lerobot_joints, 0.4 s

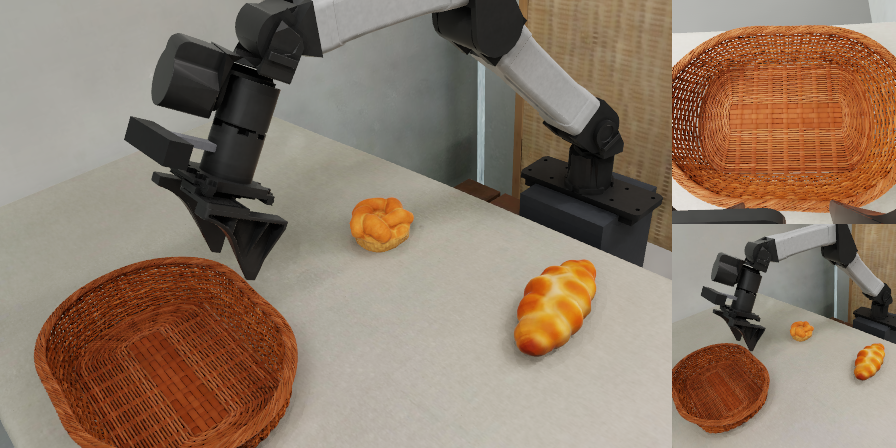R joints -13 134 131 -54 -7 -9, 536 -109 121, 55 1 -84, -2 -100 -2, 74. Camera 792 459 548, -48 -68 -55, -77 63 -11
{"j1.pos": -13.0, "j2.pos": 134.5, "j3.pos": 131.4, "j4.pos": -54.3, "j5.pos": -7.4, "j6.pos": -9.4, "grip.pos": 100}

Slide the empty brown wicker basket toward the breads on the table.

{"j1.pos": -12.1, "j2.pos": 136.7, "j3.pos": 133.6, "j4.pos": -54.5, "j5.pos": -6.8, "j6.pos": -10.3, "grip.pos": 100}
